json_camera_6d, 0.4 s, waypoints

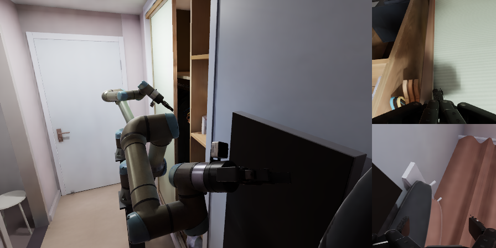R 184 102 377, 66 -20 -73, -75 -23 -62, 87. L -114 -118 1586, 73 60 34, -20 -28 94, 0. Camera 1765, 0 -96 -29
{"right": {"position": [0.184, 0.102, 0.377], "rotation": [0.045, -0.952, 0.302, -0.754, -0.231, -0.615], "gripper": 0.087}, "left": {"position": [-0.114, -0.118, 1.586], "rotation": [-0.653, 0.752, 0.089, -0.199, -0.284, 0.938], "gripper": 0.000}}

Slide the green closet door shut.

{"right": {"position": [0.184, 0.102, 0.377], "rotation": [0.052, -0.952, 0.302, -0.749, -0.237, -0.619], "gripper": 0.087}, "left": {"position": [-0.103, -0.111, 1.560], "rotation": [-0.655, 0.751, 0.090, -0.195, -0.283, 0.939], "gripper": 0.000}}
